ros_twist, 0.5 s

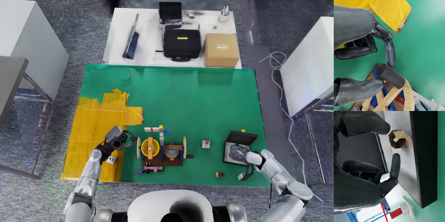R 381 -414 25, 48 -30 -82, 24 95 -21, 33, tips 73 131 68, 40 134 143, 26 99 68, 2 107 71, -20 113 68. L 452 182 145, -4 -98 -20, -100 3 9, 20, tips 48 -127 83, 7 -127 145, -8 -97 68, -29 -99 69, -49 -98 67. Camera 79 14 1326, 41 -2 -91, -3 -100 1

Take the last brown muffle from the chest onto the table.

right_twist: {linear: {x: 0.001, y: -0.008, z: -0.017}, angular: {x: 0.34, y: -0.17, z: -0.33}}
right_gripper: {position: 0.037}
right_thumb: {thumb_x: 0.000, thumb_y: 0.000, thumb_z: 0.000}
right_index: {index_x: 0.000, index_y: 0.000, index_z: 0.000}
right_middle: {middle_x: 0.000, middle_y: 0.000, middle_z: 0.000}
right_ring: {ring_x: 0.000, ring_y: 0.000, ring_z: 0.000}
right_little: {little_x: 0.000, little_y: 0.000, little_z: 0.000}
left_twist: {linear: {x: 0.000, y: 0.000, z: 0.000}, angular: {x: 0.00, y: 0.00, z: 0.00}}
left_gripper: {position: 0.000}
left_thumb: {thumb_x: 0.000, thumb_y: 0.000, thumb_z: 0.000}
left_index: {index_x: 0.000, index_y: 0.000, index_z: 0.000}
left_middle: {middle_x: 0.000, middle_y: 0.000, middle_z: 0.000}
left_ring: {ring_x: 0.000, ring_y: 0.000, ring_z: 0.000}
left_little: {little_x: 0.000, little_y: 0.000, little_z: 0.000}
